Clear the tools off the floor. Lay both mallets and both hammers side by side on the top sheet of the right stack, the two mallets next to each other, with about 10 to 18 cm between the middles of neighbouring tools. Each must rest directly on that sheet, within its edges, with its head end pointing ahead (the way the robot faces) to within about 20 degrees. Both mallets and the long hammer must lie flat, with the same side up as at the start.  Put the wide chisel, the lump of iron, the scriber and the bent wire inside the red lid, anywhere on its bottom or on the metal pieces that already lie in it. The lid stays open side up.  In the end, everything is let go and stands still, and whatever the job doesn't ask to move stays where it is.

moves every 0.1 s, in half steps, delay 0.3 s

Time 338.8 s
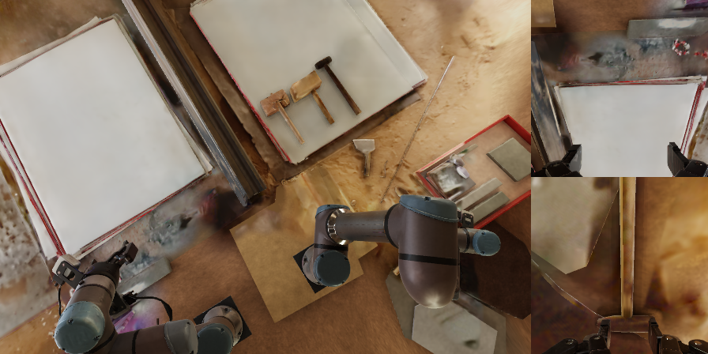C579 R674830256513599509436501576041 L394723246475588541414499449088

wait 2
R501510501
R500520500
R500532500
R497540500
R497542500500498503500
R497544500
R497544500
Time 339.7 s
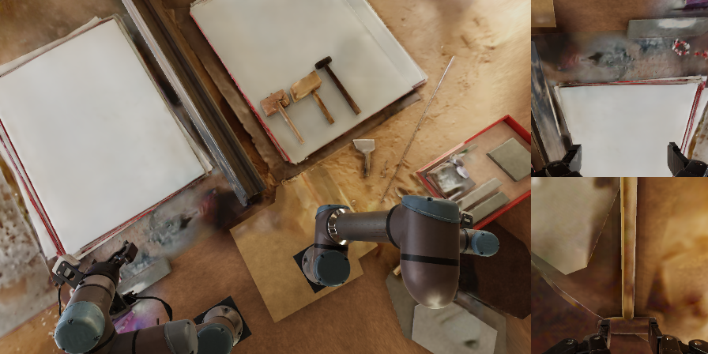C579 R674832255513599509436501576041 L394723246475588541414499449088

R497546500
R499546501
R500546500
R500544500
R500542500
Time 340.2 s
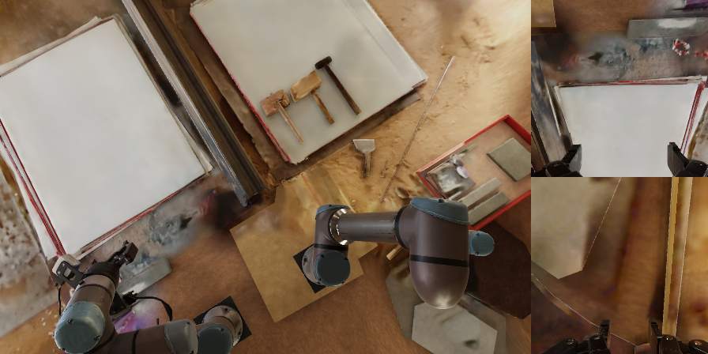C579 R673838255512599510435501576041 L394723246475588541414499449088

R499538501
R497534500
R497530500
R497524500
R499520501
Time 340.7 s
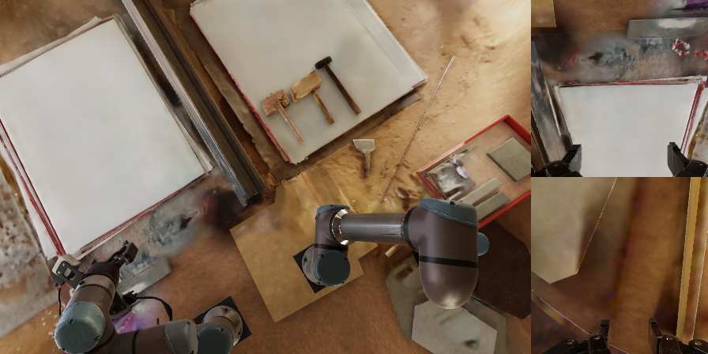C579 R674844255512599510435501576041 L394723246475588541414499449088

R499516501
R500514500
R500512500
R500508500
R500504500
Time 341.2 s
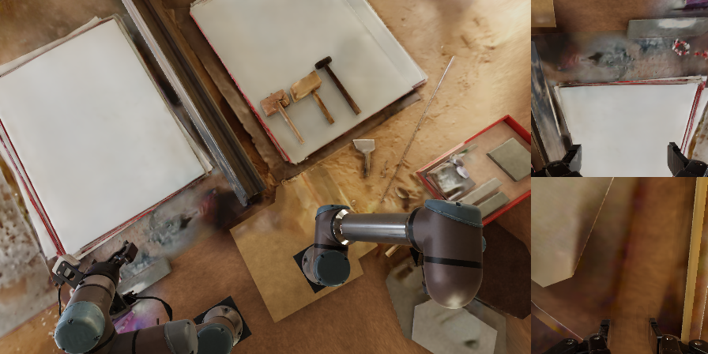C579 R673847255512599510435501576041 L394723246475588541414499449087

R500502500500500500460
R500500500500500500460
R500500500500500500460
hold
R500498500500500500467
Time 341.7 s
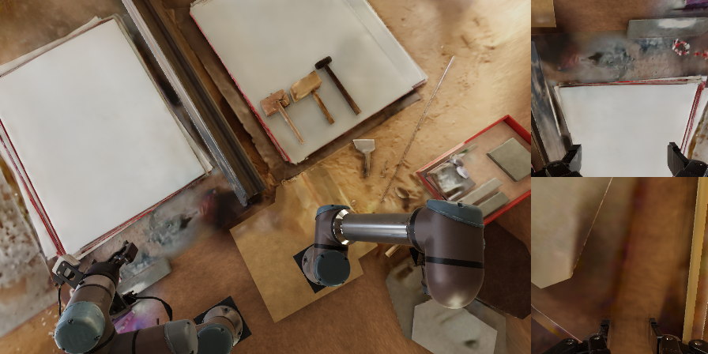C579 R673848255512599510435501576041 L394723246475588541414499449087

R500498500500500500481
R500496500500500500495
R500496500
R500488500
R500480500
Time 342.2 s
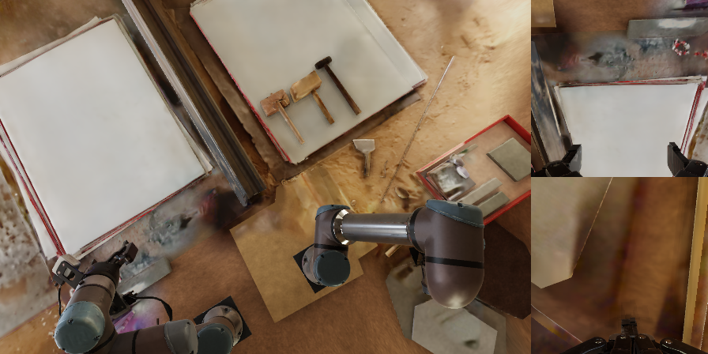C579 R673848255512599510435501576001 L394723246475588541414499449087

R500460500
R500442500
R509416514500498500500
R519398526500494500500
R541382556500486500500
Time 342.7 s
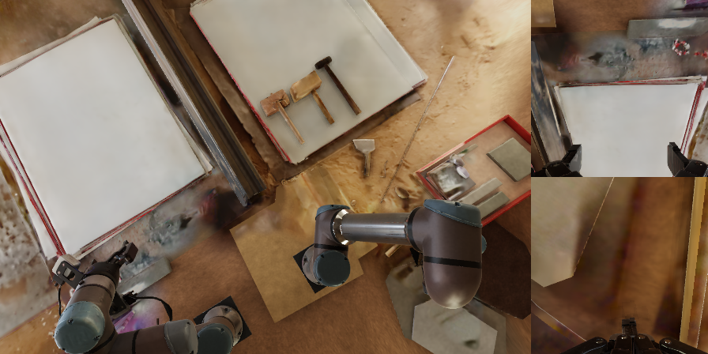C579 R673846255512599510435500576000 L394723246475588541414499449087

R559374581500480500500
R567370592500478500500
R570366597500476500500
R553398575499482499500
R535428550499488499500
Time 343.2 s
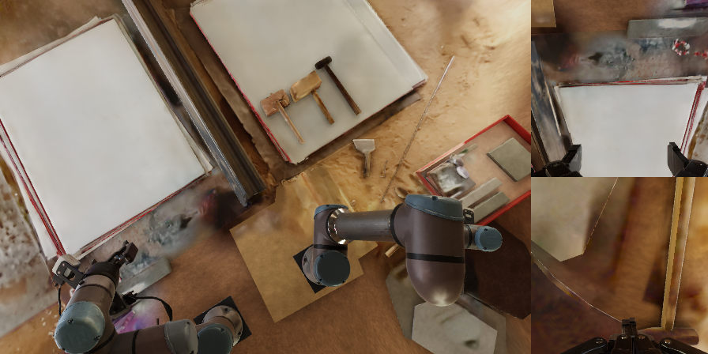C579 R677831261511599510431500573000 L394723246475588541414499449087

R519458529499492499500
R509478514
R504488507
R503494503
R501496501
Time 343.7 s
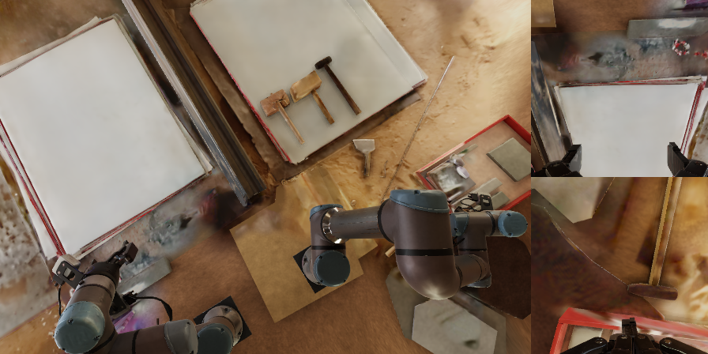C579 R685818271510599511425501567000 L394723246475588541414499449087

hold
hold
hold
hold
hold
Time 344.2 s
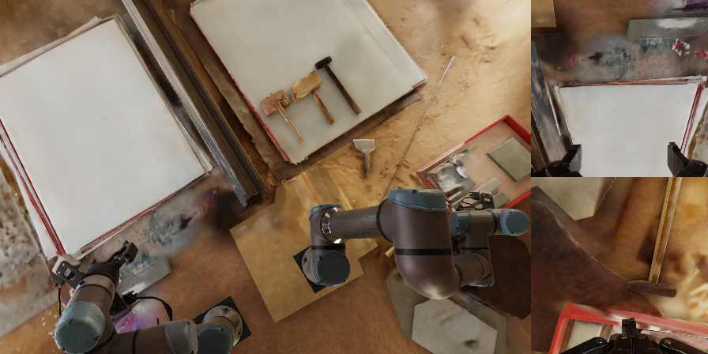C579 R685816271511599511425501566000 L394723246475588541414499449087

R500502500501502501540
R500502500501502501540
R500502500501502501540
R500502500500500500540
R500502500500500500533
R500500500500500500519
R500500500500500500506
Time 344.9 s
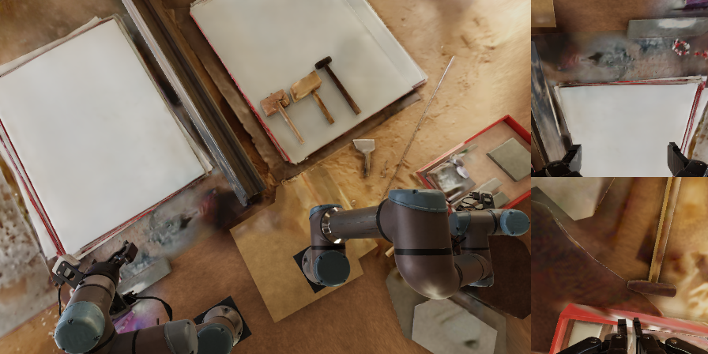C579 R685816271510599511425501566015 L394723246475588541414499449087

hold
hold
hold
hold
hold
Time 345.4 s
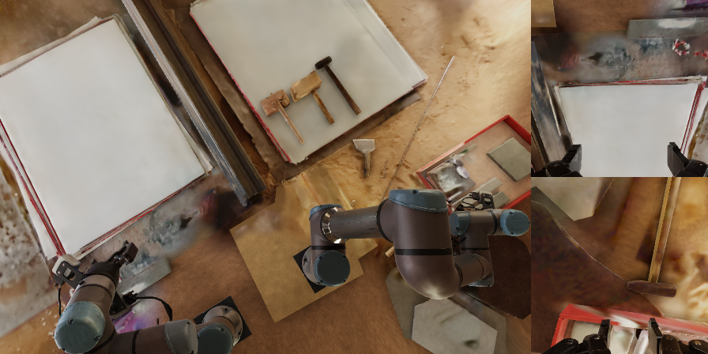C579 R685816271510599511425501566041 L394723246475588541414499449087

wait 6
R492512500499502499500
R469540504497510494500
R438572507494520492500
R407598508491528489500
R390604508491532486500
R398588505493528487500
R425560503496520490500
R452536501497512494500
R472518501497506497500
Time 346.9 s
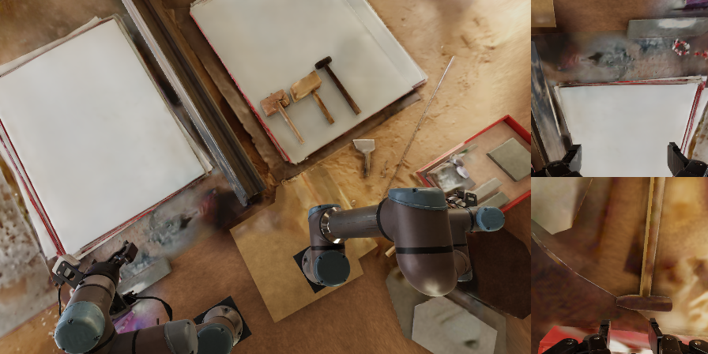C579 R676827272516599507433506574041 L394723246475588541414499449087

R486510500
R492506500
R494504500
R497502500
hold
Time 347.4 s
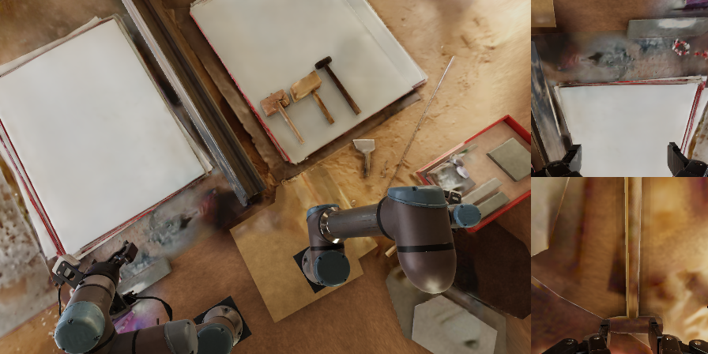C579 R669832273520598504438510578041 L394723246475588541414499449087

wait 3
R500510500
R500522500
R500532500
R500538500
R499542499
R499542499
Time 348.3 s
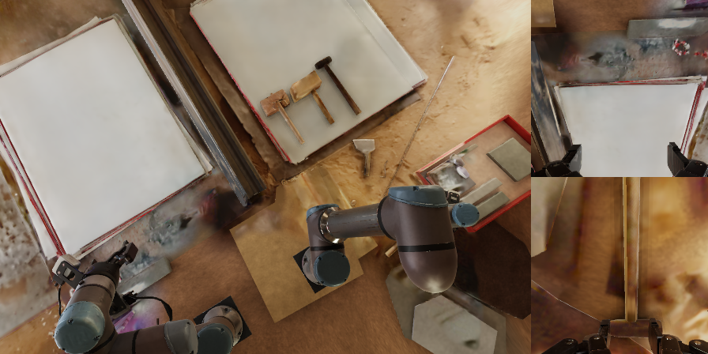C579 R668834273519598503438510578041 L394723246475588541414499449087

R499544499
R501544499
R501542499
R501540499
R500536500
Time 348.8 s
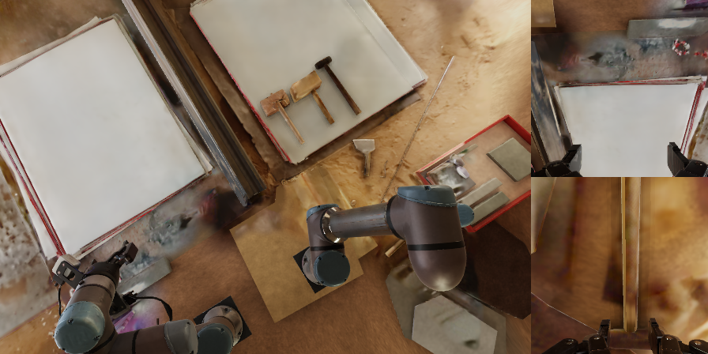C579 R668840273519598503438510578041 L394723246475588541414499449087

R500532500
R500526500
R500522500
R500516500
R500514500
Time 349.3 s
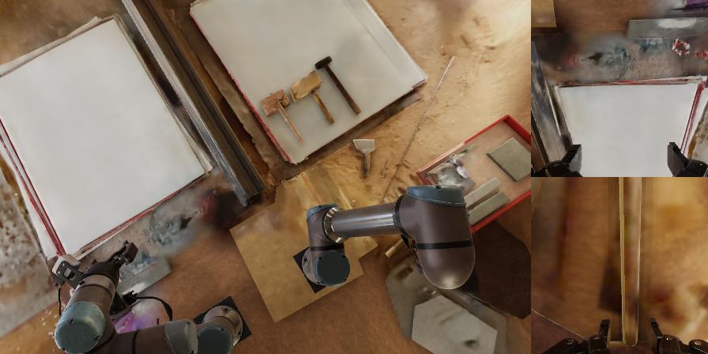C579 R668846272519598503438510578041 L394723246475588541414499449087

R500510500
R500508500
R500504500
hold
R500500500499502499460
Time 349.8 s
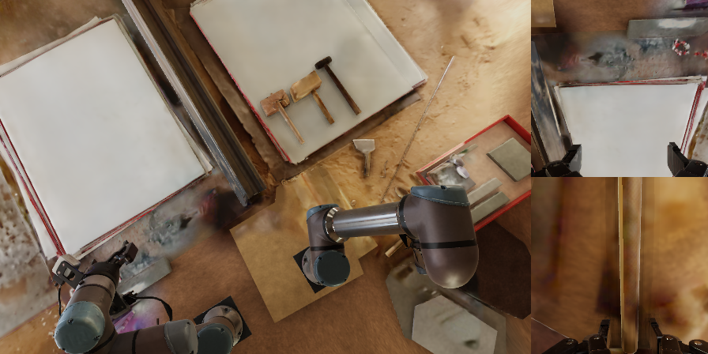C579 R668848272519598503438510578041 L394723246475588541414499449087

R500498500499502499460
R500498500499502499460
hold
R500498500500500500466
R501496499500500500480
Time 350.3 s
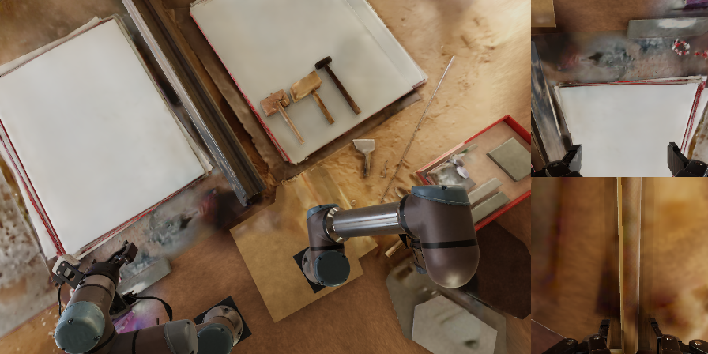C579 R668849272520598503438510578037 L394723246475588541414499449087

R501496499500500500481
R501494499500500500481
R503488500500500500481
R503480500
R503460500
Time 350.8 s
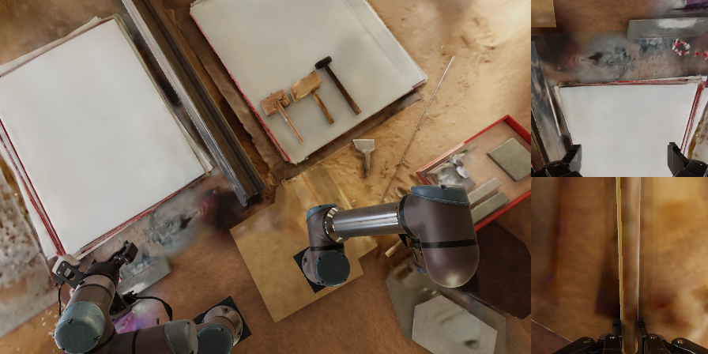C579 R668849272520598502439511578018 L394723246475588541414499449087

R503440500
R512416514500496500490
R519396526500492500490
R537382557500486500490
R553372584501478501490
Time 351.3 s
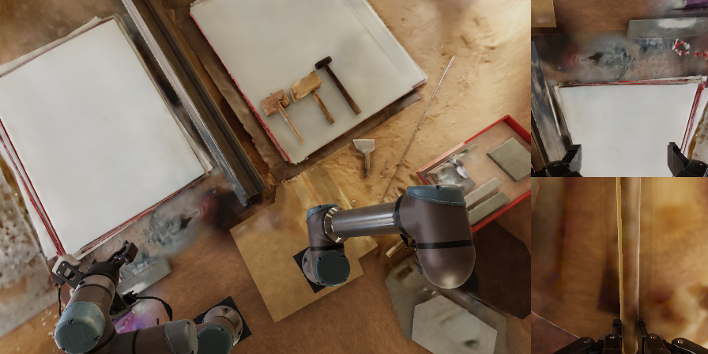C579 R668845272519598502439510578018 L394723246475588541414499449087

R560368596501476501490
R562364600503476500490
R549396577503482500490
R531426552501488499490
R519456529500492500490
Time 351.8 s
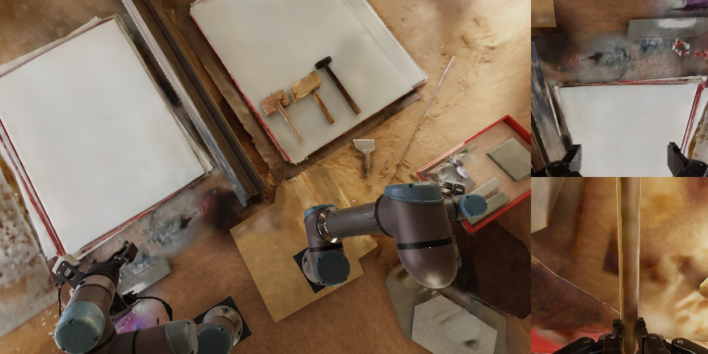C579 R673828281519598504433510573018 L394723246475588541414499449087

R510476515
R506486508
R504492504
R504494501
hold
